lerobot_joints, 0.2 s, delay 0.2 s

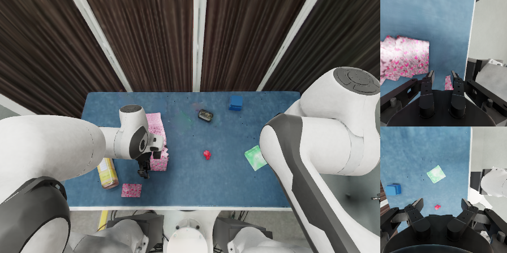R joints 0 -40 -1 -154 0 112 45, 325 -256 312, -3 2 -100, -100 2 3, 85. L joints -5 3 -4 -157 -7 133 38, 265 192 64, -46 -3 -89, -88 -6 46, 38. Camera 134 -12 888, 39 3 -92, 5 -100 -1
{"right_j1.pos": 0.0, "right_j2.pos": -40.1, "right_j3.pos": -1.0, "right_j4.pos": -153.5, "right_j5.pos": 0.4, "right_j6.pos": 111.7, "right_j7.pos": 44.9, "right_grip.pos": 100, "left_j1.pos": -5.2, "left_j2.pos": 3.2, "left_j3.pos": -3.6, "left_j4.pos": -157.0, "left_j5.pos": -7.5, "left_j6.pos": 132.7, "left_j7.pos": 38.5, "left_grip.pos": 44}

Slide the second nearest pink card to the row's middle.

{"right_j1.pos": 0.0, "right_j2.pos": -40.1, "right_j3.pos": -1.0, "right_j4.pos": -153.5, "right_j5.pos": 0.4, "right_j6.pos": 111.7, "right_j7.pos": 44.9, "right_grip.pos": 100, "left_j1.pos": -6.1, "left_j2.pos": 6.0, "left_j3.pos": -4.6, "left_j4.pos": -153.0, "left_j5.pos": -8.4, "left_j6.pos": 131.5, "left_j7.pos": 37.2, "left_grip.pos": 44}
